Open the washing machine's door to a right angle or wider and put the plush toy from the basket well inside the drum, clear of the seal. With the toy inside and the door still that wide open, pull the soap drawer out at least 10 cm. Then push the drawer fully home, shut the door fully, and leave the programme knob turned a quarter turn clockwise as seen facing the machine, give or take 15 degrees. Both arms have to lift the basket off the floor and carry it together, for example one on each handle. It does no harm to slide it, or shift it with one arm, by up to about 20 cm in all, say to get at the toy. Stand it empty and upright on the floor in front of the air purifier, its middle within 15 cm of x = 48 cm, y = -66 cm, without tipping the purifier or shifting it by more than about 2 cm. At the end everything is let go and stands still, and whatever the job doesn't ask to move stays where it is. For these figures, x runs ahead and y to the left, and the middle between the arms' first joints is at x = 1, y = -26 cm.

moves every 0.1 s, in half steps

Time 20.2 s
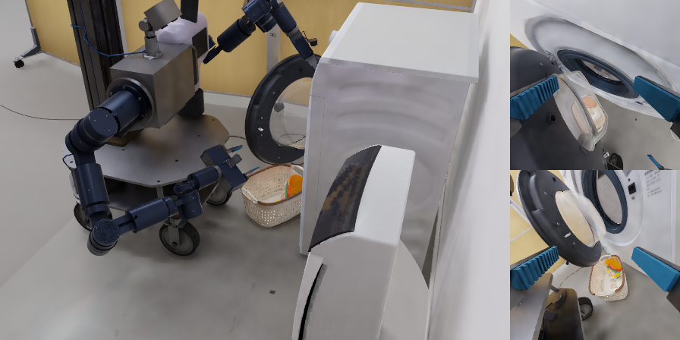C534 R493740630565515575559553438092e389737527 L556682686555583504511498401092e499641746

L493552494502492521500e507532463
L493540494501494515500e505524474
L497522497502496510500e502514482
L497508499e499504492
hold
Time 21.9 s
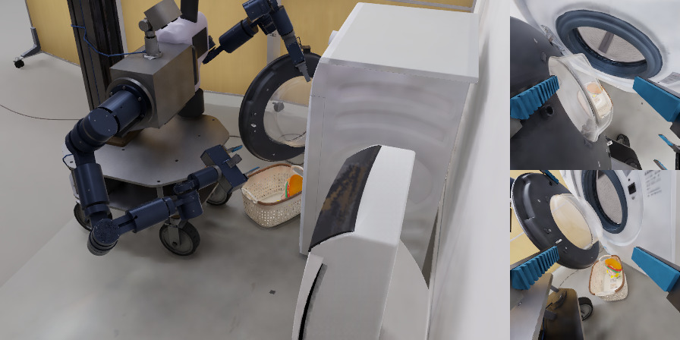C534 R493740630565515575559553438092e389737527 L546690693543590502504500400092e504643755

L486500520499508503500
L485500523499508503500
L485500523501506504500
L483500524501508504500
L483500524499508503500
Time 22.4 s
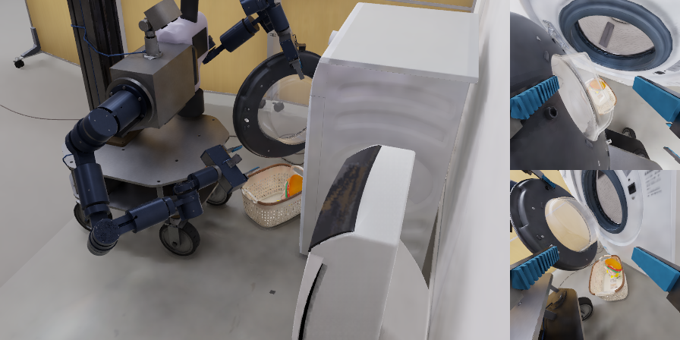C534 R493740630565515575559553438092e389737527 L542690699541591499496500400091e506644762

L485500523499506503500
L490500514
L492500514501506502500
L489500521501508502500
L488500526501508502500
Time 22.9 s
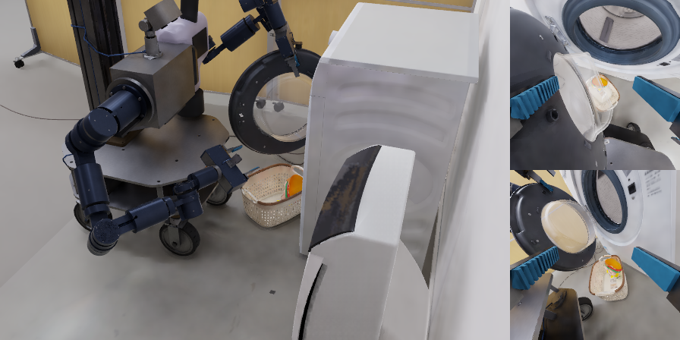C534 R493740630565515575559553438092e389737527 L539690704539592496490500400091e507644769

L490500525501508502500
L490500525499508503500
L488500526500508504500
L488500526501508504500
L493500515
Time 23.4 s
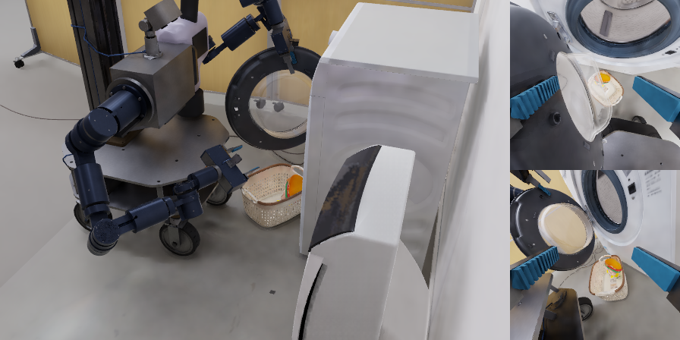C534 R493740630565515575559553438092e389737527 L536690710536593494483500401091e508646777

L496500517501504502500
L494502524501508502500
L493500526499508503500
L493500526499508503500
L494500528501508504500
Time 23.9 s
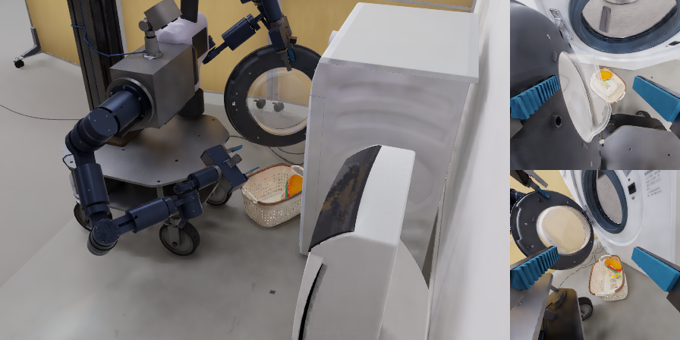C534 R493740630565515575559553438092e389737527 L534690717534594492476500403091e509648784

L494500528501508504500
L493500526501508502500
L496502517
L498502518501506502500
L498500524501508504500
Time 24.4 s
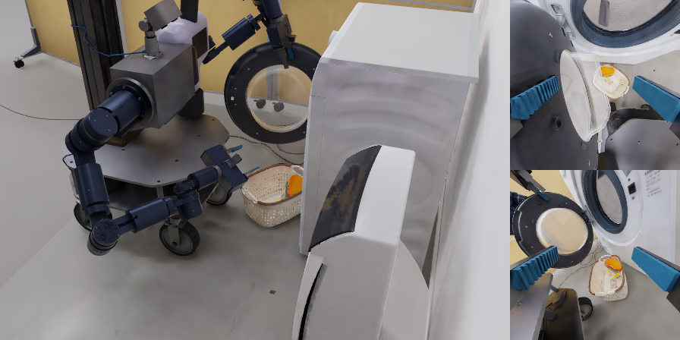C534 R493740630565515575559553438092e389737527 L533690723531595490469500405091e509650789

L500500528501508504500
L499500526501508502500
L498502529501508502500
L498502529501510504500
L500500528501508504500
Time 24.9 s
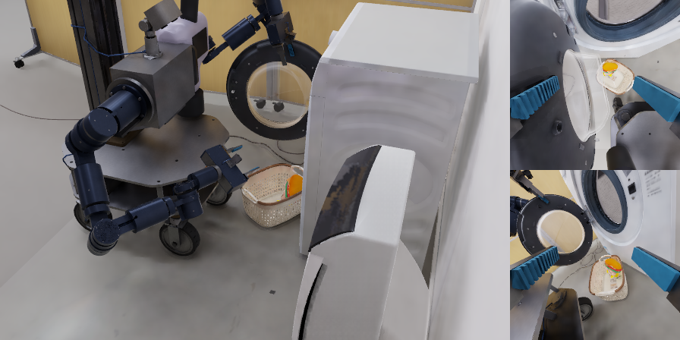C534 R493740630565515575559553438092e389737527 L533690730527596489461501408091e509653796

L499500515
L499500515501506502500
L498500524501508502500
L500502528501508502500
L503502529501508504500
